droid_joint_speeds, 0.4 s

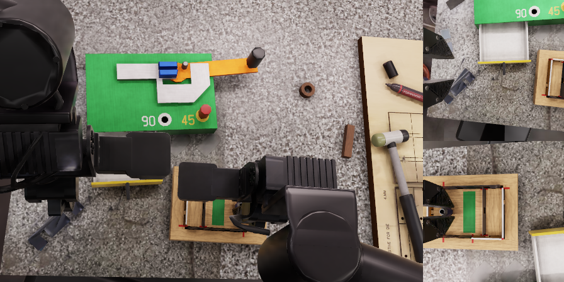R joints -51 -39 90 -128 38 73 84, 297 -102 43, 0 0 -100, 97 26 0, 12. L joints -91 50 -104 -132 127 72 51, 228 158 127, 1 0 -100, -94 -34 0, 30. Camera 142 55 866, 28 -9 -96, 30 -94 18

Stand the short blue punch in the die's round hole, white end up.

[0.02, 0.00, 0.00, 0.01, 0.00, -0.01, -0.02, 1.00, 0.00, 0.00, 0.00, 0.00, 0.00, 0.00, 0.00, 0.70]
